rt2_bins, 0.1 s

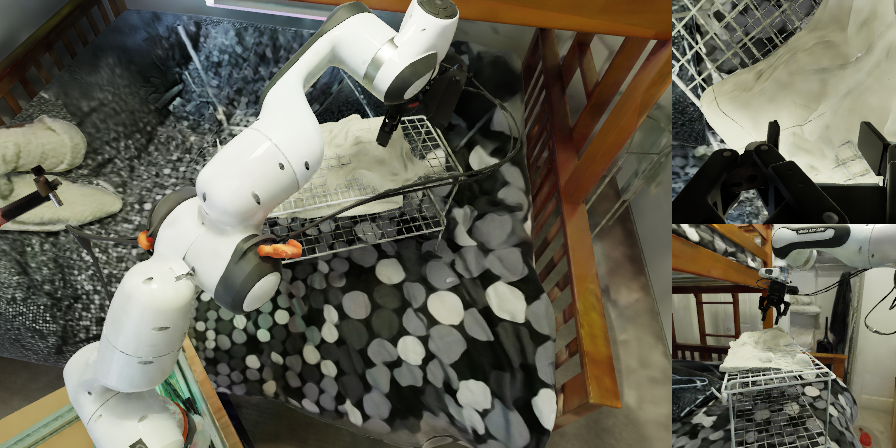R 696 233 476, 3 26 -97, -82 -54 -17, 61. Camera 203 -330 1146, 31 50 -81, 85 -53 0

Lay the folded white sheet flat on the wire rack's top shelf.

0 114 124 136 128 128 128 80
